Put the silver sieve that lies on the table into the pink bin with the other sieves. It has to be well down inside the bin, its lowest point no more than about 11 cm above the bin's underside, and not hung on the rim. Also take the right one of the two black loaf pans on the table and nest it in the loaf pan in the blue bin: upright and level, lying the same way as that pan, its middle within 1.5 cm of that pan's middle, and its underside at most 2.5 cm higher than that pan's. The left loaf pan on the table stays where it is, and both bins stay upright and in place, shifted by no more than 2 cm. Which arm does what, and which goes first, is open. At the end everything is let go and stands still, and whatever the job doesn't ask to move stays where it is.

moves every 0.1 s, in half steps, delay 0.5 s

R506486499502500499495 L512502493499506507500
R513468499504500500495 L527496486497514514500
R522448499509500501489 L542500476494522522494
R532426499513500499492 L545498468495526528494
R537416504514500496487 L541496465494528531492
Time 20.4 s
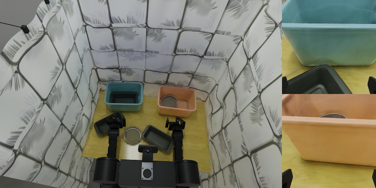C557 R569814394503535594600501497100e576825277 L456812398504535594600498497099e441825282

R535412505516500497491 L544496466496528530495
R532414504516500497487 L542494467497528529493
R533418501514500496492 L544496466495528528500
R531416502514500498487 L542496467496528530493
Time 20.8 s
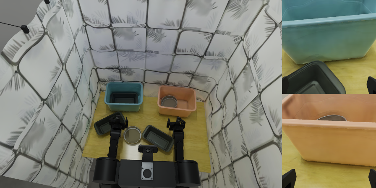C557 R570811393501535594600502498088e577825277 L463813396510539591599507486095e439825283

R533414501514502498492 L546492470496530530495
R530416500514500498487 L544486475498528531493
R530416500516500497492 L543482477502528530500
R523442499512502497500 L545488474498530527493
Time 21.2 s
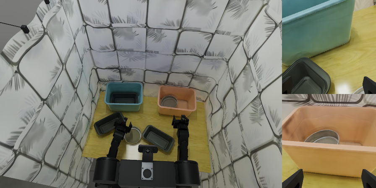C557 R576798394501529596600501499070e582824281 L473814389519548586591523467085e433823284

R510468498506500499500 L543490473497528529495
R502486499 L544488475497528529493
R504486500 L547488473498530527495
R504486500 L545490474498530525493
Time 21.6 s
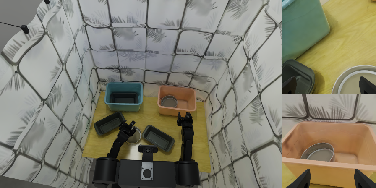C557 R581785394501522597600501499052e587822285 L483816383525558578577537448076e429822288

R506486499 L545492472496528526495
R504486500 L546492471496528526493
R502490499 L555492470495530524495
R500496500 L559492470494530522493
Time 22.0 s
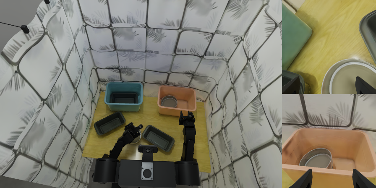C557 R583781394501520598600501499050e589821287 L493817377526568569556547432067e428821297

L567490469494530518500
L550496470497532528500e442276782
L509514476500534546500e482256753
L514522466496534547500e548282697
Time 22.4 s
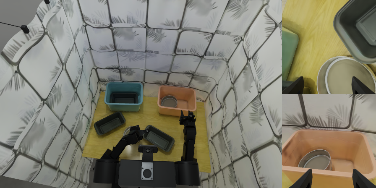C557 R583780394501519598600500499050e590821287 L500818370523577560531552421057e429817310

L520520465497534545500e587322641
L536506472500536535500
L558502453491534525500
L548502460492528523500e607428541
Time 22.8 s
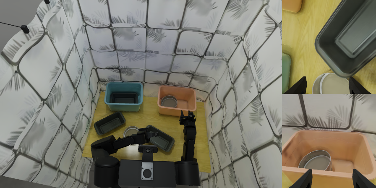C557 R583780394501519598600500499050e590821287 L515814364527582551512549414052e427798341

L541494478500524520500e592430532
L533496481500520515500
L523502482499514509500
L519500483499510507500e552452510
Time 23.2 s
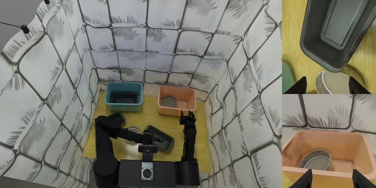C557 R583780394501519598600500499050e590821287 L519818357513590541481543412052e439766367

L516500482498512510500e562436513
L522490491504516509500
L519498483499512507500
L514502483498510510500e555456501
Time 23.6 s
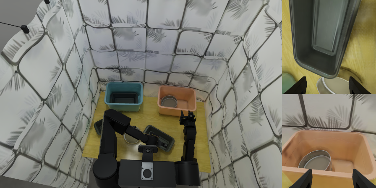C557 R583780394501519598600500499050e590821287 L525818352507592537464537415052e455756373

L518500481498510510500e565442500
L518492492503514507500
L511498491500508504500
L503502492e519488498
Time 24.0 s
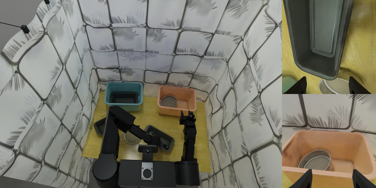C557 R583780394501519598600500499050e590821287 L527818350504593536457534416052e463748374

L505500491
L506498493
L505498491
L505498491
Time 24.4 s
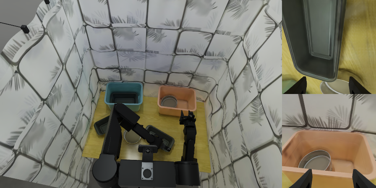C557 R583780394501519598600500499050e590821287 L530818348501594534451530418052e470742374

L504498494
L503498497
hold
hold
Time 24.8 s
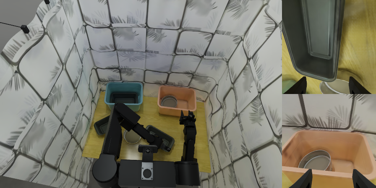C557 R583780394501519598600500499050e590821287 L529819348501594534451530418052e471741374

hold
hold
L503530501499500498493
L506560504500500500493
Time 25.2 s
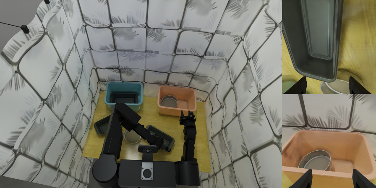C557 R583780394501519598600500499050e590821287 L530818348501594534450530419052e472741374

L502556504
L504560500498498501494
L509566505501500497494
L503558503
L502548499e488558492
L504544505e481560491
L497548503496494500500
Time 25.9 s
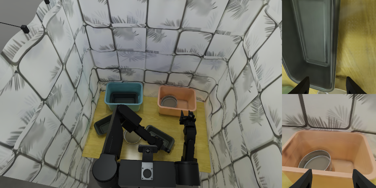C557 R583780394501519598600500499050e590821287 L531826348501594534449529419043e474745373

L488536514498494501500
L487524516502494499500
L487522510e469540494
L485520504499496503462e469538494
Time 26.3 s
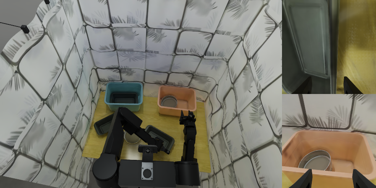C557 R583780394501519598600500499050e590821287 L532836349502594535447531421039e475752372

L481516506496490502462
L475510522499490503477
L475510522499492503492
L473510523501492502492
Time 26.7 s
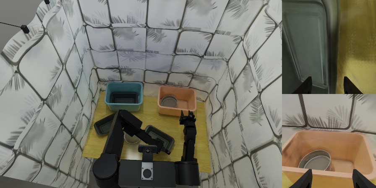C557 R583780394501519598600500499050e590821287 L534840349503594535447531421039e475757371

L474510520501490502492
L478492516501492502492
L487476506
L493446503
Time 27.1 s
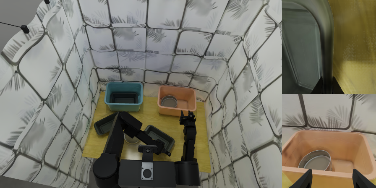C557 R583780394501519598600500499050e590821287 L535841347503594534447530421009e474761370

L497418503
L499400513
L493400514
L490420513e490412513
